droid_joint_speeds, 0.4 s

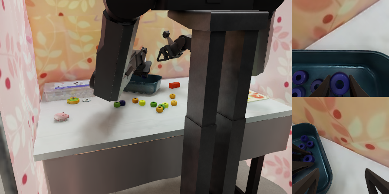R joints -34 34 40 -95 -44 -11 48, 546 -162 151, 72 35 -61, 44 -90 0, 67. L joints 35 0 -38 70 22 -5 -54, 551 -59 69, 53 -45 -72, -64 -77 1, 26. Camera -578 382 391, 87 -35 -34, -37 -93 1

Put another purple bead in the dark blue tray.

[0.00, 0.00, 0.00, 0.00, -0.01, 0.00, 0.00, 0.32, 0.01, 0.06, -0.07, -0.37, -0.04, -0.04, 0.35, 0.88]
